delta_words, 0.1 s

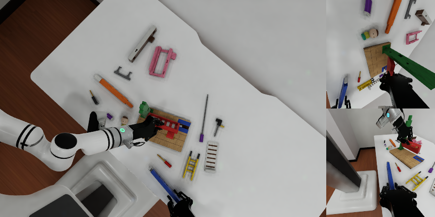R 37 812 -215, -47 71 53, 75 0 67, 26. L -11 745 35, 67 71 20, 29 -50 81, 14. Camera 843, 0 99 13, 100 0 0

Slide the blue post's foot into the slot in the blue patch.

R left 4 down 5 away 4 tipaway 0 close 4 L right 0 tipaway 0 close 14
